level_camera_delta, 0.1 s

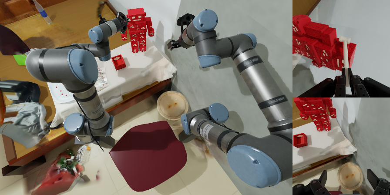R 177 623 592, -10 89 45, 99 3 16, 88. L -127 662 870, 47 33 82, -7 -91 41, 10. Camera 1007, 0 91 42, 100 0 0

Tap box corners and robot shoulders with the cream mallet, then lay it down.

R504497497501500499500 L500500500500500500490
